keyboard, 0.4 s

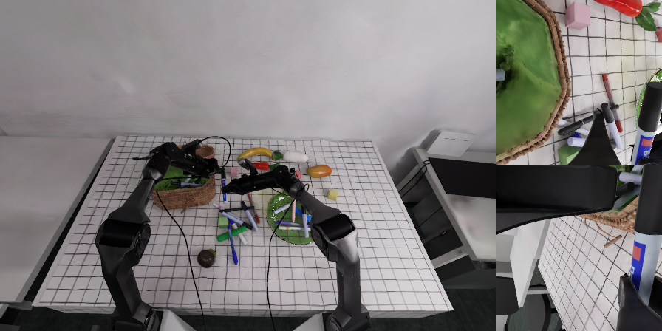R -60 729 469, -88 47 3, 45 83 33, 15. L -112 694 525, 54 79 29, 83 -55 -7, 53. Camera 894, 2 78 63, 100 -3 0

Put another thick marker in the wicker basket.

R> x15 L> d10 f12 w5
